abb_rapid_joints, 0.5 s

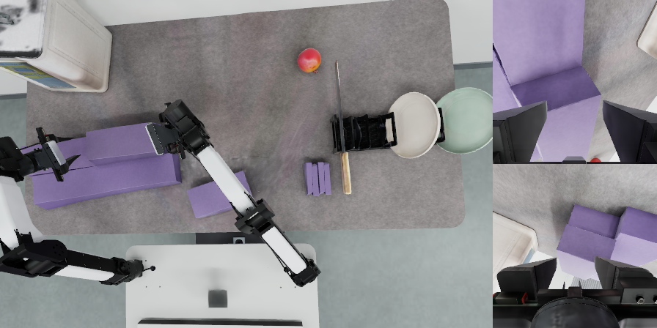R joints 35 149 150 -53 -32 -61, 456 132 143, 12 73 -67, -93 -15 -33, 55. L joints 29 114 104 -67 31 114, 419 433 146, 41 -36 -84, 91 11 40, 54. Camera 282 -216 1059, 7 10 -99, -3 -99 -10
T_ROB_R: MoveAbsJ [35.2,148.8,149.7,-53.1,-31.9,-60.8], vmax, fine, tool0;
T_ROB_R: g_MoveTo 55.1;
T_ROB_L: MoveAbsJ [29.5,114.0,104.1,-66.8,31.0,114.0], vmax, fine, tool0;
T_ROB_L: g_MoveTo 54.0;

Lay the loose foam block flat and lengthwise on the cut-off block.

T_ROB_R: MoveAbsJ [35.3,149.2,149.7,-53.4,-31.8,-60.6], vmax, fine, tool0;
T_ROB_R: g_MoveTo 55.6;
T_ROB_L: g_MoveTo 54.1;
